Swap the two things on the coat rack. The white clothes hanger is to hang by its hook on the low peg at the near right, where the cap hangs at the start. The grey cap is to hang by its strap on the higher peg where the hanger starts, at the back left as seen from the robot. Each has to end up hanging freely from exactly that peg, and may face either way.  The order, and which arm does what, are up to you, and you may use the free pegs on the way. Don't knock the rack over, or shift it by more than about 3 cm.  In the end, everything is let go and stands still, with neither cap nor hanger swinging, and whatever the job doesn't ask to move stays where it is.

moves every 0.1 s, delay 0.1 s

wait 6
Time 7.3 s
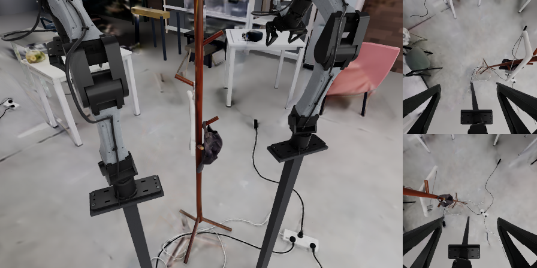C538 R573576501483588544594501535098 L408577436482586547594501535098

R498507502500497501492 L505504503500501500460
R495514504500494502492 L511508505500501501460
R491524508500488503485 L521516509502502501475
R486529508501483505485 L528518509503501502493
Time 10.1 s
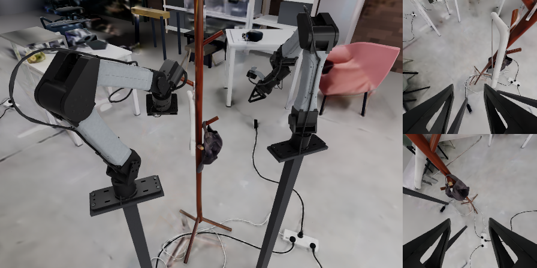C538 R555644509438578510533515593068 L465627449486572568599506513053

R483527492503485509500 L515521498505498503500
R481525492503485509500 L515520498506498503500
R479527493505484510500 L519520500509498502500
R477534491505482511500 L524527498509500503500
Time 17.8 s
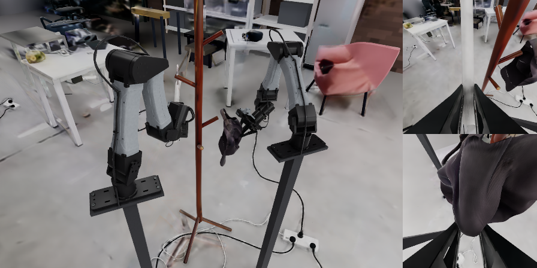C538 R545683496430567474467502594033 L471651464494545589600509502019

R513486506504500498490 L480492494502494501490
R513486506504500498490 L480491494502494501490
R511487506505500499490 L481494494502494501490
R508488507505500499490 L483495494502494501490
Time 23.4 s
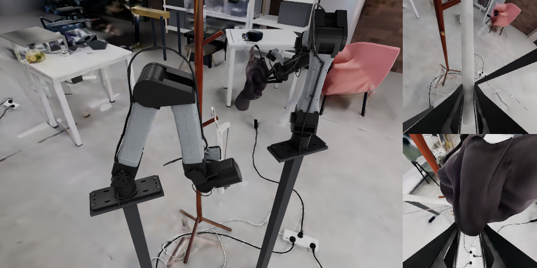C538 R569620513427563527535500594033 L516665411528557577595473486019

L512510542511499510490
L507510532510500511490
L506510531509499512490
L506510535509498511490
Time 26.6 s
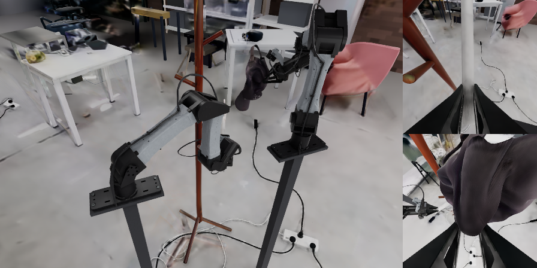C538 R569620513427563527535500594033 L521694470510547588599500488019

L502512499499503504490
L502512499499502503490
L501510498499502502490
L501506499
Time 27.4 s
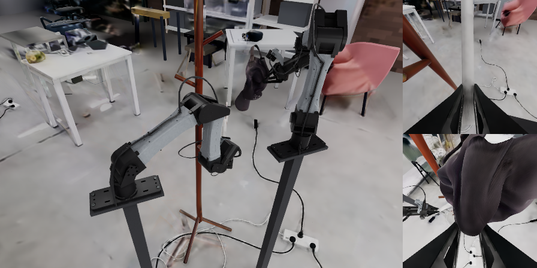C538 R569620513427563527535500594033 L522697470511548587599503486019

hold
L495503501500498500490
L490506503500496501490
L481512502500492501490
L473517501500488500490
L469522497500486500490
L468524494501485500490
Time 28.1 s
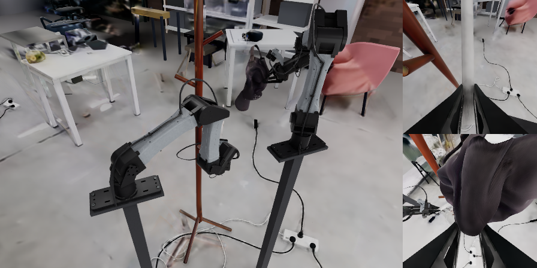C538 R569620513427563527535500594033 L516703470505550587600505492019

L472525491501486499490
L475524491502487498490
L474523489501487499490
L470525487500488499490
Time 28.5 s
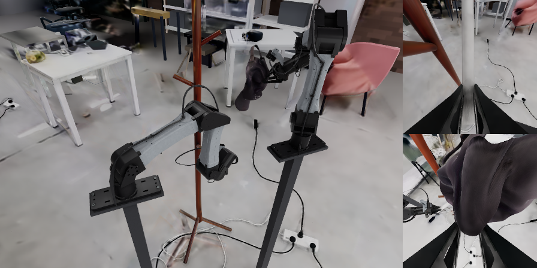C538 R569620513427563527535500594033 L514708469500548588600505497019

L471522488500488499490
L477514493502489498490
L485505498503491497490
L490501500503493498490
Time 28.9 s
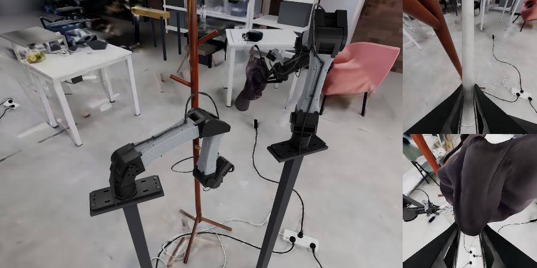C538 R569620513427563527535500594033 L508717464495551586600507502019

L491500502504493497490
L490500502505493498490
L489503499504494499490
L487505498503494500490
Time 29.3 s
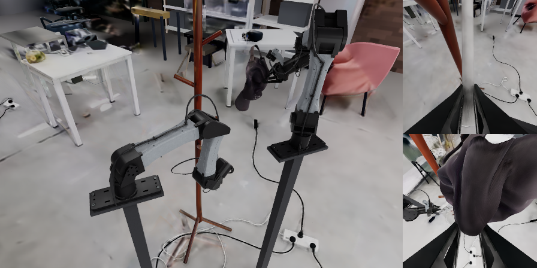C538 R569620513427563527535500594033 L507718464495550586600505504019

L489502499503495500490
L492499500502495500490
L493497500502496500490
L494497501502496500490
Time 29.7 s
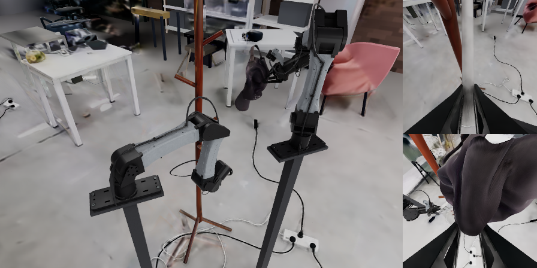C538 R569620513427563527535500594033 L506719464494550586600504505019

L494497500502496500490
L493497501502496500490
L493497501502496500490
L494497500502496500490
L494497500502496500490
L495497501502497500490
L497498500
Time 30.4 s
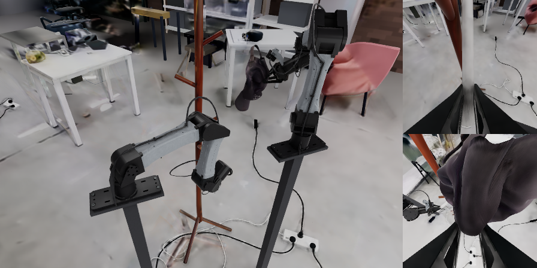C538 R569620513427563527535500594033 L505719464491549587600504508019

L498499500
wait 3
L499499501
L499499503
L500498507501501500490
L501497511
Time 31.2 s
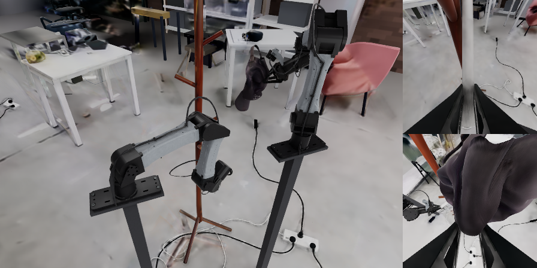C538 R569620513427563527535500594033 L504718465491548587600503509020

L504492514501502500490
L507488516501504501490
L510481518501505501490
L514474519501506501490
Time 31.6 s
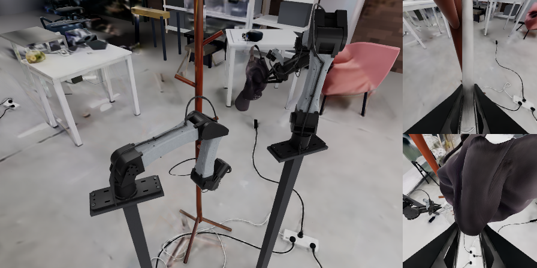C538 R569620513427563527535500594033 L504717468490546588600503509020

L518467517501506500490
L522461514502507499490
L524463506502508499490
L523468498501509500490
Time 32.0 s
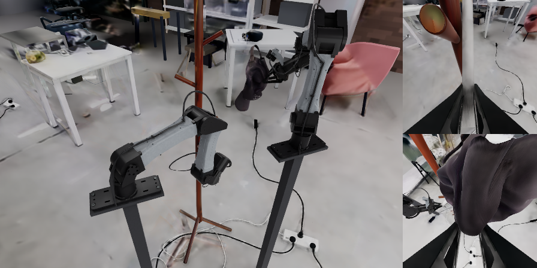C538 R569620513427563527535500594033 L505709471490543590599503510020

L521477494500509500490
L521484493500509500490
L522488493500509500490
L521488493499509500490
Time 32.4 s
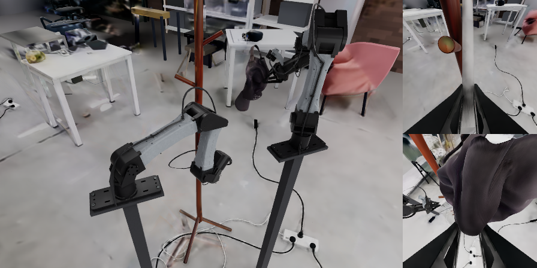C538 R569620513427563527535500594033 L505706469490541591600503509020

L520489493499509500490
L520489496499508499490
L521488500499508499490
L521489501499508499490
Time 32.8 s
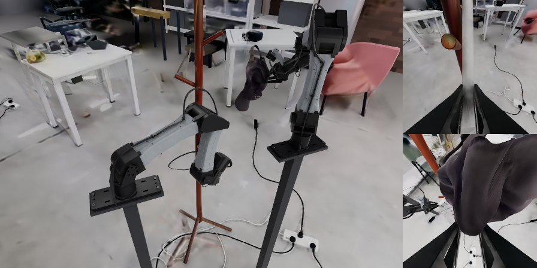C538 R569620513427563527535500594033 L505705467491541591600504508020

L520489502499508499490
L521489502499508499490
L520490501498508499490
L519491501498507499490
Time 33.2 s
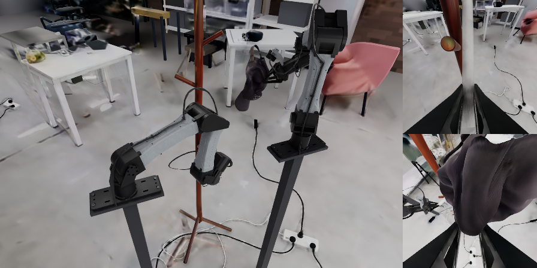C538 R569620513427563527535500594033 L506704467492540591600504507020

L514496500498506499490
L507501499498504500490
L502504498
L500503498
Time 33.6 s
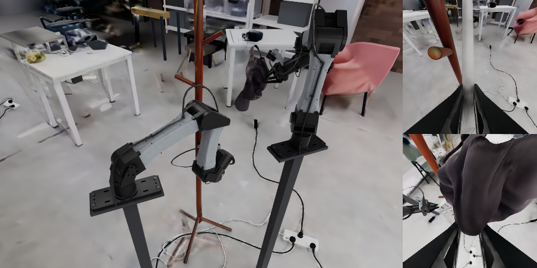C538 R569620513427563527535500594033 L510702468498542591600503501020

L498502499
L498501499
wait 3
L499503499
L498505498
L497511496501498500490
L496517494501496500490
L493524493501495500490
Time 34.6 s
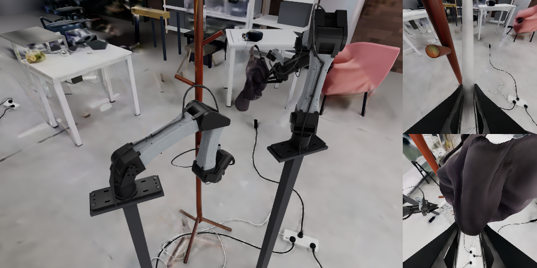C538 R569620513427563527535500594033 L511703467498542591600503501020

L489530492500493500490
L487525494500494501490
L487523495501494500490
L489520496501495500490
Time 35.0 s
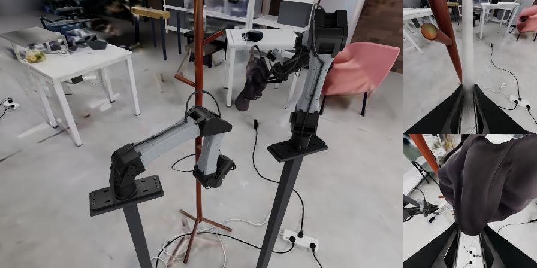C538 R569620513427563527535500594033 L509708465495542591600504504020

L490521496501496500490
L490518496501496500490
L490518496501496500490
L491516497501497500490
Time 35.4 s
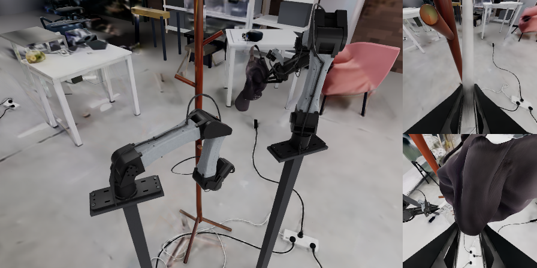C538 R569620513427563527535500594033 L508712464493542590600503506020

L491517497501497500490
L490518496501497500490
L490518496501497500490
L491515497
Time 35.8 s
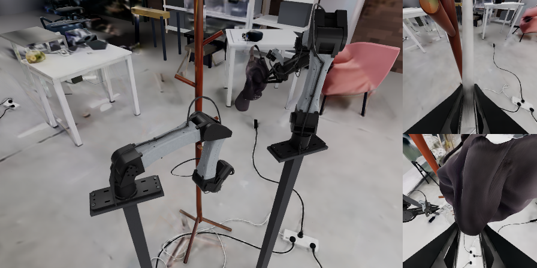C538 R569620513427563527535500594033 L507714464492541591600503507020

L493513497
L494511498
L494511498
L494511497
L494511498
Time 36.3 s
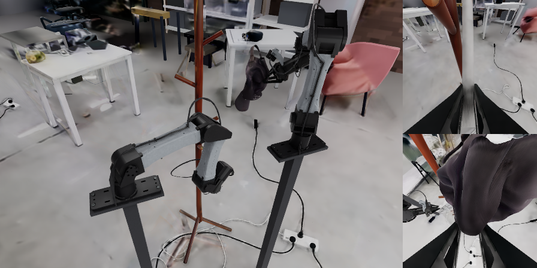C538 R569620513427563527535500594033 L507715464492541591600503508020

L493510497
L496506498
L499502500
hold
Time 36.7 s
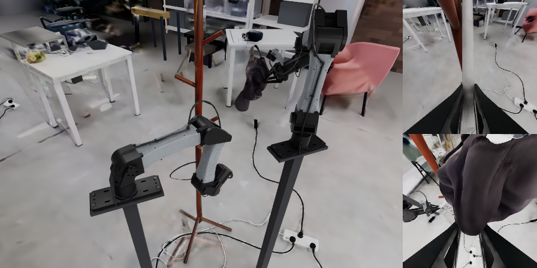C538 R569620513427563527535500594033 L505717463490541591600503509020

hold
hold
hold
R491497491501498500490 L499501500500500500528
R483495482501497500490 L499500500500500500528
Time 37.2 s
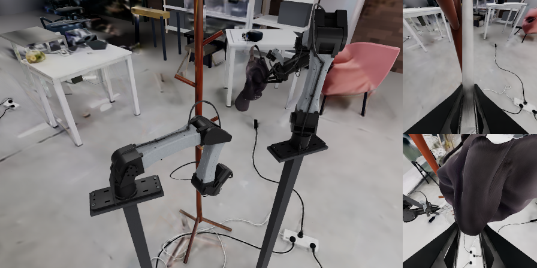C538 R569620513427563527535500594033 L505717463490541591600503509025

R475492471501496499490 L499499498499500500521
R469491464502495499490 L499499495
R469492464502496499490 L499498494
R471495464501496499490 L500495490
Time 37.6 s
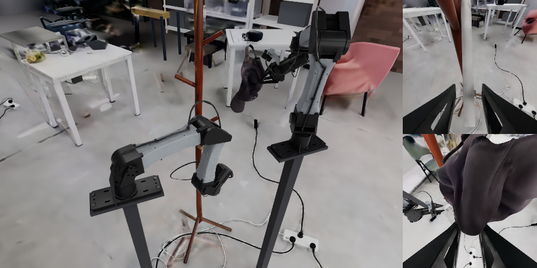C538 R560616504426563524529497596033 L505717463490540591599502510046

R472497463500496500490 L500491486
R472497463500496500490 L502487485
R480499471 L505484491
R480500471499498499490 L509476491
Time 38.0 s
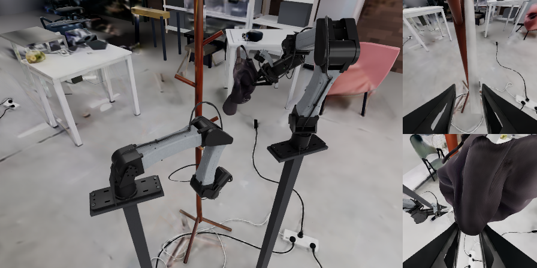C538 R551613493424562521523495597033 L504717458489542590599505509046

R478502469500497499490 L509470488
R474502464500496499490 L509467483501501498500
R481503473 L509471488502500498500
R482506474499498500490 L507467487501501498500
